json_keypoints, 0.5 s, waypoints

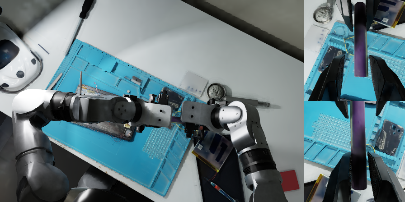R 282 -30 97, -23 54 -81, 93 37 -2, 18. L 264 20 111, 34 -59 -74, -92 -36 -14, 29. Camera 153 0 861, 17 9 -98, 49 -87 0
{"right": {"points": [309.9, -94.4, 194.8, 264.8, -36.7, 97.9, 299.9, -22.9, 97.1]}, "left": {"points": [223.2, 89.9, 199.8, 240.9, 10.8, 108.0, 286.1, 28.3, 114.6]}}

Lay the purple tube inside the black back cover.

{"right": {"points": [310.2, -93.3, 197.4, 273.5, -31.4, 100.9, 292.1, -24.1, 100.6]}, "left": {"points": [220.4, 100.4, 230.5, 236.4, 21.8, 137.7, 282.6, 39.7, 144.1]}}
